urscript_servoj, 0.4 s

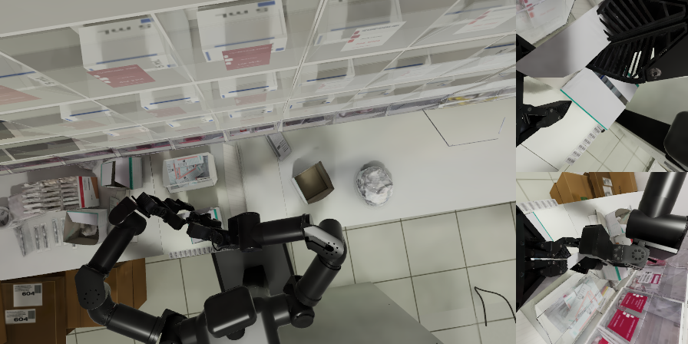R joints 53 -144 -69 -131 -131 17 -33, 389 104 232, 45 60 -66, 80 -60 0, 0. L joints 69 132 59 -95 35 -14 -75, 386 138 97, -35 -32 -88, -66 75 0, 48. Camera 439 -189 1439, 4 -1 -100, -25 -97 0
servoj([0.9230, -2.5176, -1.2065, -2.2840, -2.2820, 0.2976, -0.5766]) # right
rq_move(255) # right
servoj([1.1977, 2.3052, 1.0332, -1.6592, 0.6148, -0.2402, -1.3158]) # left
rq_move(135) # left

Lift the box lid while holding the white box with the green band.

servoj([0.9268, -2.5177, -1.1926, -2.2172, -2.2406, 0.3370, -0.4997]) # right
servoj([1.1991, 2.3064, 1.0332, -1.6576, 0.6134, -0.2426, -1.3153]) # left
rq_move(138) # left
